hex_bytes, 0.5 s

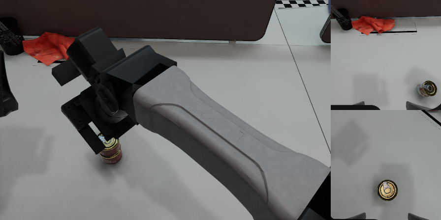R -104 457 297, -39 84 38, 70 0 72, 74. L -302 360 295, 5 69 72, 100 0 -7, 73. Camera 603, 0 78 62, 100 0 0

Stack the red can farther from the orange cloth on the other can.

7EF7FA81880F7FB80A000800800800800800800028
